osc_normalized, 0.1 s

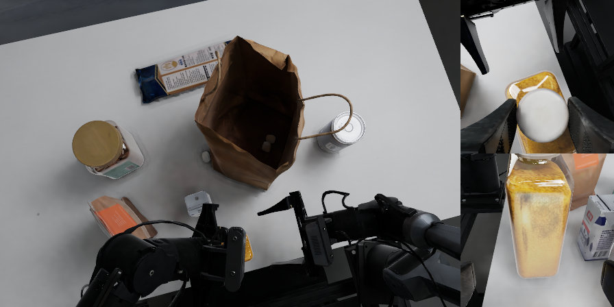R 122 -59 117, 4 93 -37, 100 -4 0, 98. L 126 26 197, -19 -51 -84, -94 33 2, 40. Camera 204 15 791, 16 -6 -99, -25 -97 2

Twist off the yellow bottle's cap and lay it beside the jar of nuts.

[0.000, 0.000, 0.000, 0.000, 0.000, 0.000, -0.98, -0.004, 0.000, -0.007, 0.001, 0.007, -0.011, 0.43]
